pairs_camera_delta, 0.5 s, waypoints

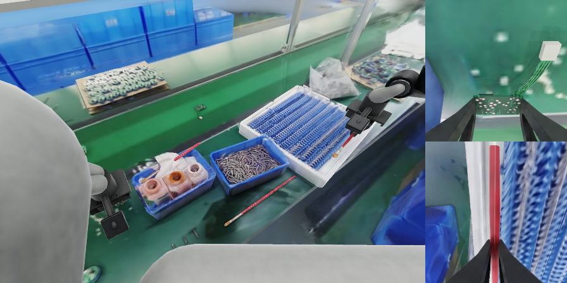R 453 -28 672, 0 70 72, -68 -52 51, 7. L -253 157 544, -10 56 82, -86 37 -36, 43. Base. Camera 539, 0 -70 -71

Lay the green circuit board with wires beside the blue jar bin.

R: position x=+1 y=+9 z=+5 rotation rx=-0.5 ry=+1.0 rz=+0.4 grip=-5 | L: position x=+2 y=+5 z=+4 rotation rx=+0.1 ry=+0.2 rz=-0.1 grip=-5
